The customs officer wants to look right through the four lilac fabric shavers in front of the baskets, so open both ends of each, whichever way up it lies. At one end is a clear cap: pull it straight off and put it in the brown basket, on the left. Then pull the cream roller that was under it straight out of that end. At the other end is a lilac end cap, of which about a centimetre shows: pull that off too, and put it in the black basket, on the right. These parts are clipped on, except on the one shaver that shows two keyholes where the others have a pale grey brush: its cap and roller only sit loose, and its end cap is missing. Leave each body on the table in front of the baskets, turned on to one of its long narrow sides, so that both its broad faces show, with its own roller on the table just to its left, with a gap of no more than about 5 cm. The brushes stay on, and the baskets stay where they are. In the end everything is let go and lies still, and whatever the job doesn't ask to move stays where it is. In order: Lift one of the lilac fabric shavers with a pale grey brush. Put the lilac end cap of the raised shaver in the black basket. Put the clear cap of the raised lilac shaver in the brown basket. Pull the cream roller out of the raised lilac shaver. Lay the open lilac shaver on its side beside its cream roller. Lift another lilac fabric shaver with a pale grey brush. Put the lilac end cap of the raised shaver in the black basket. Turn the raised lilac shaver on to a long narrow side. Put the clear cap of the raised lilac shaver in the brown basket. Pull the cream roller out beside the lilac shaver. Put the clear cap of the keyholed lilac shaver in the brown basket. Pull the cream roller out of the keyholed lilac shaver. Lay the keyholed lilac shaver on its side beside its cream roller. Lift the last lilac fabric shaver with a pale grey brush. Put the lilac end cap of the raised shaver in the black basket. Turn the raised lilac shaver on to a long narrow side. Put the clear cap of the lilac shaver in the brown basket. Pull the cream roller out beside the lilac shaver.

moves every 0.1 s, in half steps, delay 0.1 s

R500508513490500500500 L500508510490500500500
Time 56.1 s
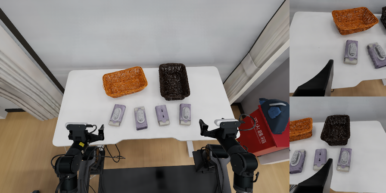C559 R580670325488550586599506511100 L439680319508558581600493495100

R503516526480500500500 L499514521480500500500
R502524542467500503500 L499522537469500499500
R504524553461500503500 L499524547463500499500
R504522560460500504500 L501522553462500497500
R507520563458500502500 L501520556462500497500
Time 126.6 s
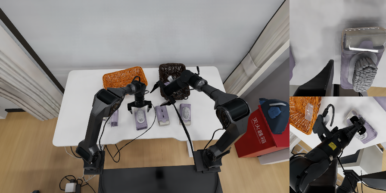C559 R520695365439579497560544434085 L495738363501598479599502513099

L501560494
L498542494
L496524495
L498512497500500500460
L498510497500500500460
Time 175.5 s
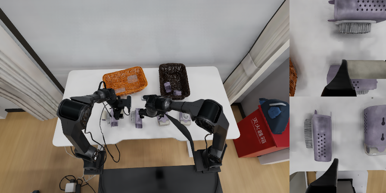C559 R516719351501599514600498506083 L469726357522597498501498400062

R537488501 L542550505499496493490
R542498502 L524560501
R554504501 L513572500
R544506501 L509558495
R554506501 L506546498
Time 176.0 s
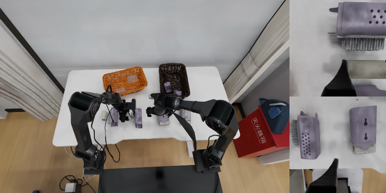C559 R527716351501599514600498506083 L475739358526597499502499400062

R565506502 L506538498
R574508503 L505538496
R578508502 L503536495
R581506502 L505532496
R581506502 L503528495
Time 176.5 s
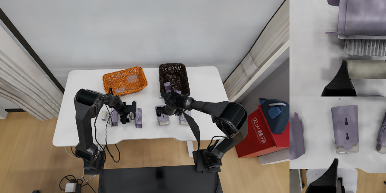C559 R540716352501599514600498506083 L476745358526597499502499400062

R581506502 L502520496
R584506503 L501514494
R581506502 L499514493
R581506502 L499514493496498501520
R581506502 L499514493496496501520
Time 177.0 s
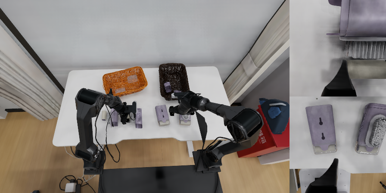C559 R559716352501599514600499506083 L476746359527596500501500400064

R578506502 L499514493496496501516
R580506501 L493480495
R582506501 L488452497
R560506501 L488452497
R547506501 L499440493497492500520
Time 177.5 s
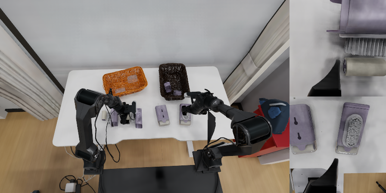C559 R574716353500599513600499506083 L475744359526597501503500400080

R541506501 L509428488496482501520
R533506500 L510434490496482501510
R517506499 L527450486494474502500
R504506499 L544460488494466502500
R502506499 L558462490494456502500
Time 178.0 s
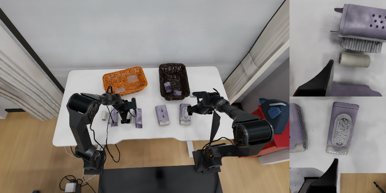C559 R581716353499599513600500507083 L478734356524597502519497402099

R502506499 L562462494496452501500
R502506499 L563464496496452501500
R500504500 L563464496497452502500
L563466496497452502500
L563468496497452502500
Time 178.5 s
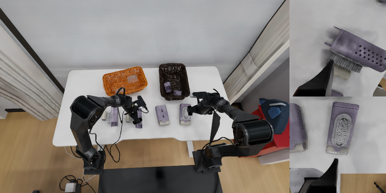C559 R581716353499599514600500507083 L490729354521598506550495414099

L562472497497450502500
L560476496495450504500
L559480494495450504500
L559482494495452504500
L559486494495452504500
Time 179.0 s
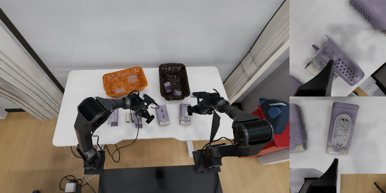C559 R581716353499599514600500507083 L502725352516598509575493434099

L561488493495452504500
L561490493495450504500
L559490494495450504500
L559492494497450505500
L559494494497452505500
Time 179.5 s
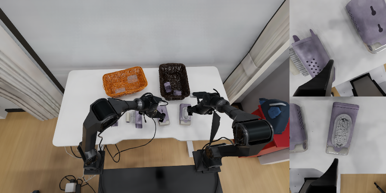C559 R581716353499599514600500507083 L515725349511599509593493463099

L559496494498452504500
L553496496498456504500
L539494497500466503500
L530494499500472503500
L527494499500476503500
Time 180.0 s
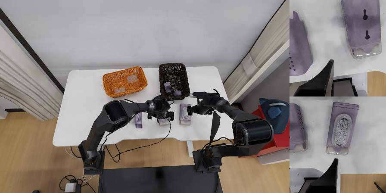C559 R581716353499599513600500507083 L527726347505600509600495494099

L526494500500478503500
L523492500501482502500
L516490500501486502500
L516490500501488502500
L517490502501488502500
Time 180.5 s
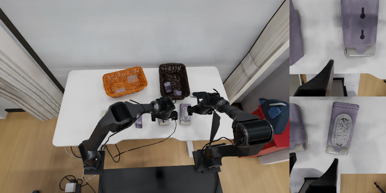C559 R581716353499599513600500507083 L531727346503600508600497506099

L518492501501486502500
L516492500501488502500
L510490500501492502500
L504490502
L502488503
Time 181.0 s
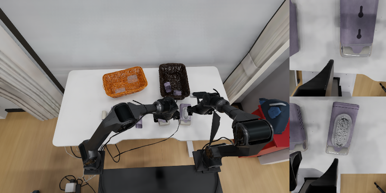C559 R581716353499599513600500507083 L534727346502600507599498512099

L502488503
L502488503
L501490502
L501494502
L501496502
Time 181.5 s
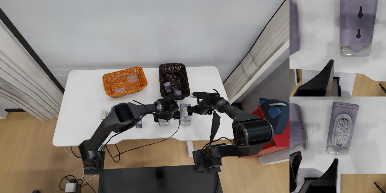C559 R581716353499599513600500507083 L534727346501600508599498513099

L501496502
hold
hold
L501520502500500503500
L502540503498498507500
L502560503496498508500
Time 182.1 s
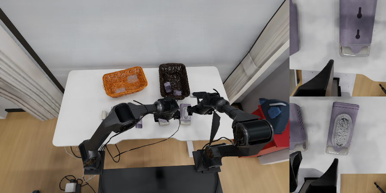C559 R581716353499599513600500507083 L534727346501600508599498513099

L500572503496500508500
L497572502497500505500
L499566508
L501560512
L501556512
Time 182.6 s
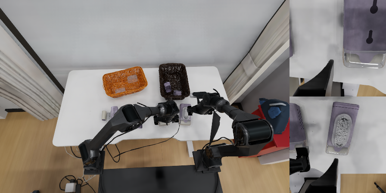C559 R581716353499599513600500507083 L534740346495600505599504513099

L500540510
L498524507
L497514505500498500460
L497510505500498500460
L497510505500498500460
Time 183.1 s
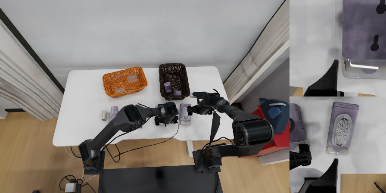C559 R581716353499599513600500507083 L534744346495600506599504513073

L497510505500498497460
L497508505499498498460
L498508504500500500460
L501508489
L502506473
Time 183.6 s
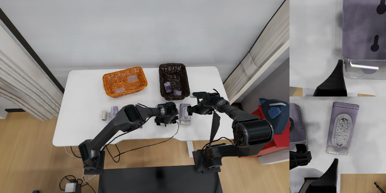C559 R581716353499599513600500507083 L534744347496600506599504513073

L500506477
L502506468
L503506459
L504506453
L503506459
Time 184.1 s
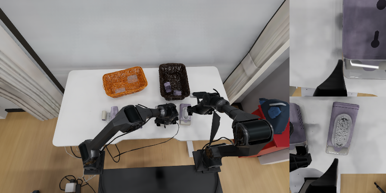C559 R581716353499599513600500507083 L534744344496600508599503513073

L501504463
L500504464
L501504463
L500504462
L500504464
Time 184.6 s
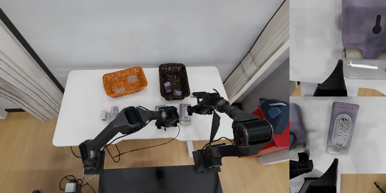C559 R581716353499599513600500507083 L535744341496600508599503513073

L499502470
L497504474
L498504478
L497502480
L497504480
L497502480
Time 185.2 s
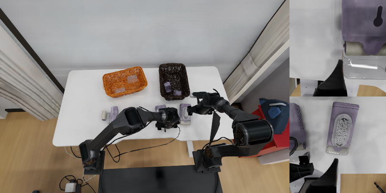C559 R581716353499599513600500507083 L535745339496600508599503513073

L498502481
L497502487
L497502490
L498502494
L498502494
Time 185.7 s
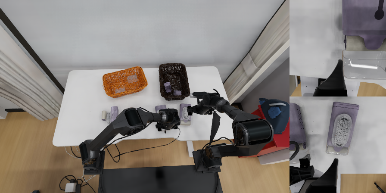C559 R581716353499599513600500507083 L535745338496600507599503513073

L499502496
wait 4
L500474500
L500446500
L490424513502498499490
L485404532
L487410541505498493490
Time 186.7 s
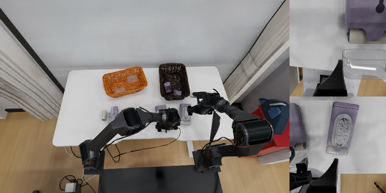C559 R581716353499599513600500507083 L535740336495600505599504513073

L473428559506498495490
L461442574506496495490
L453446583509496495490
L464454567508496497490
R483504498498500501500 L465454568509496495490
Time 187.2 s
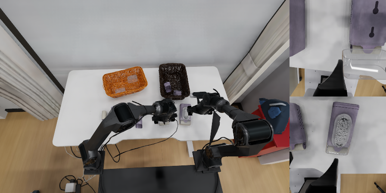C559 R581716353499599513600500507083 L529730345497600507599501516073

R466508496496498501500 L461452574509498495490
R453512496 L453448586511498494490
R464508500 L463454573511498494490
R451508503497498500500 L461456574511498494490
R435510505497494500500 L461456577511500494490
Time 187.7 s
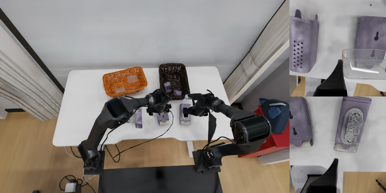C559 R573719351498600509600501508083 L521724357500600508598499519073

R421514504496494498500 L454452587511498494490
R442510505 L463456573511498494490
R441510503498496497500 L464456574512498493490
R433512502496496498500 L466452580514498492490
R419516500494494499500 L459450591514496492490
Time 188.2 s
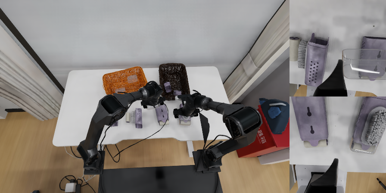C559 R559722351499600505599501511083 L513721368500599510598498519073

R440510501 L467452577512496493490
R443510499496496498500 L464454577512496493490
R439512497493496498500 L462454581512498493490
R431514496493496498500 L455454592514496492490
R449508497 L463458575512498493490
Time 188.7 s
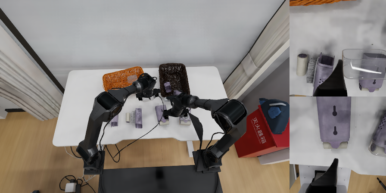C559 R546726350499600502599500515083 L507718380503599514598494521073

R461506495496500501500 L459464573511496494490
R465504497 L457468577511496494490
R462504497494500499500 L451468587511496494490
R470502498 L459472571510498497490
R486500498497500500508 L456474570510498497490
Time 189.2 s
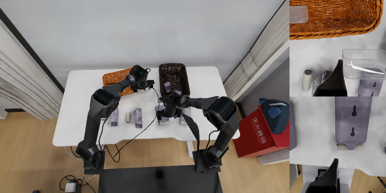C559 R537728350500600499599500517083 L498715395507598518596489524073

R496498498499500498508 L454474574510496497490
R497496500 L447472585511496494490
R497496500 L455472569509496495490
R498496501 L452484568509496498490
L452494571509496498490
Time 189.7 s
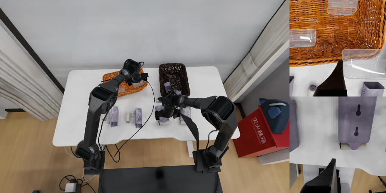C559 R537728350500600499599500516090 L491715405509597521596486526073

L456496567509498498490
L464516554506498498490
L469536542
L481552530503498500490
L488560527
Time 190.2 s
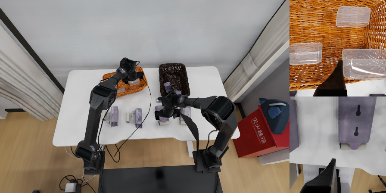C559 R537728350500600498599500516090 L485725413509598519595486527073

L490554523504500502490
L489546521
L487518523506498501490
L489496524507498499490
L489480524509498498520
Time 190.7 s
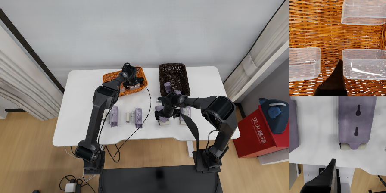C559 R537728350500600498599500516090 L485737412508598516595488527073

L488474527510498500520
L490474526510498500515
L490472526510498497500
L490476523509500498500
L494478518507500499500
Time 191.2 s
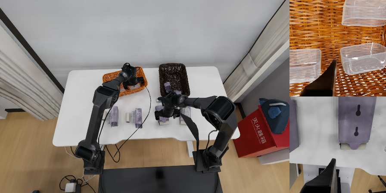C559 R537728350500600498599500516090 L484737413508598518595487528091

L497484512
L501468504
L500450500
L499458496
L499458493
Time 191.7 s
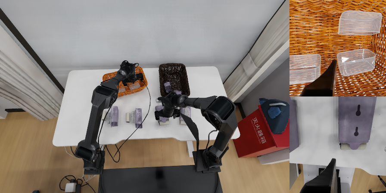C559 R537728350500600498599500516090 L484731417509597522595485528091

L500464490
L500466490
L500468490498502501500
L500474490
L500482490
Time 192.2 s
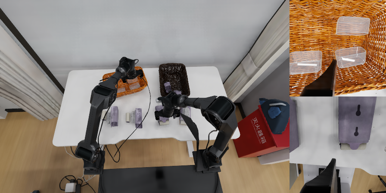C559 R537728350500600498599500516090 L484721417510597523595484528091

L500490487
L500490487498502501500
L503486490503502500500
L503486490
L504492492503502500500
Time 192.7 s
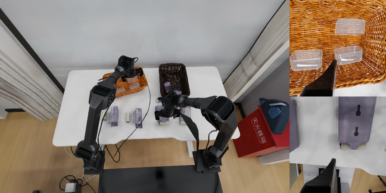C559 R537728350500600498599500516090 L483717417510596524595483528091

L504502492
L504506492
L504508492
L504508492
L504508492
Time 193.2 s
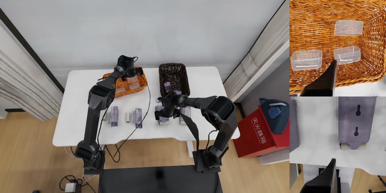C559 R537728350500600498599500516090 L483717416510596525595483527091

L503506495
L502504496
hold
hold
hold
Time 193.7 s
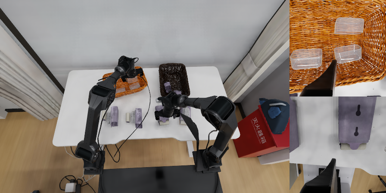C559 R537728350500600498599500516090 L484718415510596524595484527091

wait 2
R497524500
R496546498
R496566498
R496574498
R498574497
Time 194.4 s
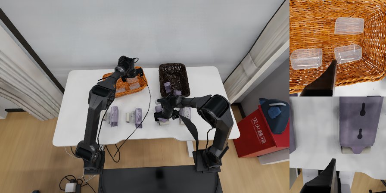C559 R536736350501600498599500516090 L484718416510596524595483527091

R500568497
R500562497
R502556496
R503538498
R505520496
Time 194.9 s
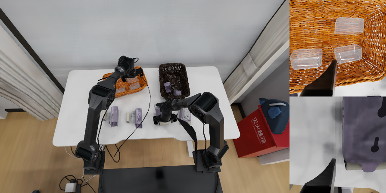C559 R536747350501600498599500516090 L484718416510596524595483527091

R505508496
R505506496500500500460
R505506496500500500460
R505506496500500500460
R505504496500500500460
